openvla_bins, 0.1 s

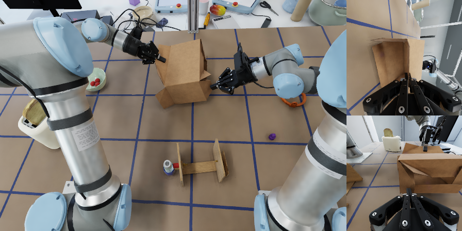R 173 -122 832, -76 25 59, 9 -87 49, 1. L -47 -246 870, 91 38 18, 34 -43 -84, 3. Camera 775, -8 -49 -87

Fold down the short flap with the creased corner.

125 127 130 128 128 128 1 128 128 128 128 128 128 0
